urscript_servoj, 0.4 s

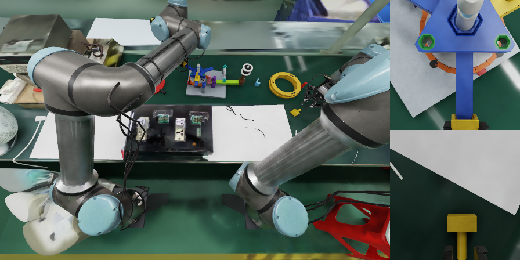R joints 46 -65 96 -112 -88 15, 507 -600 68, -9 14 -99, 86 51 0, 24. L joints 63 -46 59 -102 -90 -79, 750 73 117, -1 1 -100, -79 61 1, 26. Camera 76 1 753, 38 0 -93, 1 -100 0
servoj([0.8015, -1.1381, 1.6815, -1.9518, -1.5296, 0.2598]) # right
rq_move(184) # right
servoj([1.0996, -0.8005, 1.0250, -1.7827, -1.5702, -1.3874]) # left
rq_move(179) # left

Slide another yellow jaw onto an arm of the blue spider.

servoj([1.0925, -0.8073, 1.0361, -1.7873, -1.5704, -1.3947]) # left
rq_move(255) # left
